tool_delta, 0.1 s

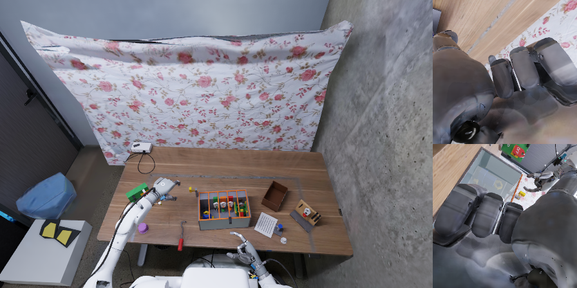R 49 1195 344, -99 1 17, -17 -13 -98, 94, tips -65 -110 234, -63 -222 232, -22 -137 133, -3 -139 130, 16 -145 125. L -244 1105 606, 5 94 33, 15 -33 93, 60, tips -82 129 222, -82 200 222, -35 144 124, -15 144 123, 4 153 118. Camera 1332, -1 76 65, 100 2 0

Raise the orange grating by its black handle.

R500500500i500500500 L498506496503482493504t500501500i500499500
